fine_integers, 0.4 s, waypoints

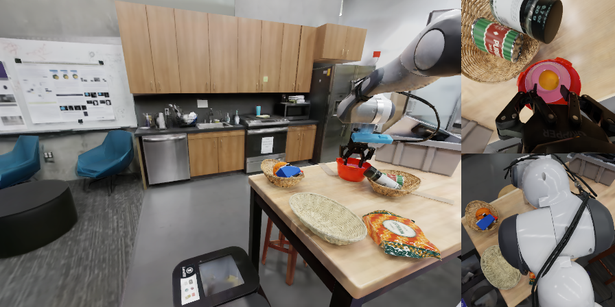R 533 -386 66, 2 0 -100, 64 77 1, 62. Camera 63 500 414, 85 -42 -33, -45 -89 -1
53290,-38607,6606,10653,29327,118,6244

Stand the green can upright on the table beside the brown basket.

50766,-38822,12314,7371,31617,-455,6249
